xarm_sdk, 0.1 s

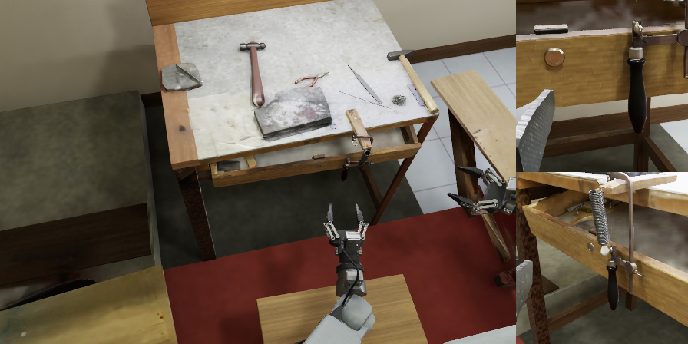R 475 -264 8, 66 74 -6, 75 -67 1, 90. L 523 -6 -113, 97 -24 1, -24 -97 5, 66. Camera 49 345 926, 52 -12 -85, -22 -98 0
right.set_servo_cartesian([474.9, -264.2, 7.5, 173.6, -86.3, 54.7])
right.set_gripper_position(764)
left.set_servo_cartesian([523.2, -6.3, -113.0, 83.7, -87.3, 82.6])
left.set_gripper_position(559)

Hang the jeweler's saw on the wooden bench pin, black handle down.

right.set_servo_cartesian([474.8, -264.1, 7.4, 174.9, -86.2, 53.3])
right.set_gripper_position(763)
left.set_servo_cartesian([517.1, -2.1, -110.4, 93.1, -87.2, 73.2])
left.set_gripper_position(562)
